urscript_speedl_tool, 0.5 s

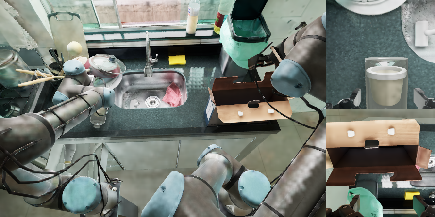R 342 498 480, -2 88 48, -100 -1 -3, 88. L -370 846 533, 0 100 0, 100 0 1, 87. Camera 917, -2 85 53, 100 2 0

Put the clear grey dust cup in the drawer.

speedl(in_tool([0.000, 0.000, 0.000, 0.00, 0.00, 0.00]), a=5) # right
rq_move(0) # right
speedl(in_tool([0.000, 0.001, 0.035, 0.00, 0.00, 0.00]), a=5) # left
rq_move(0) # left
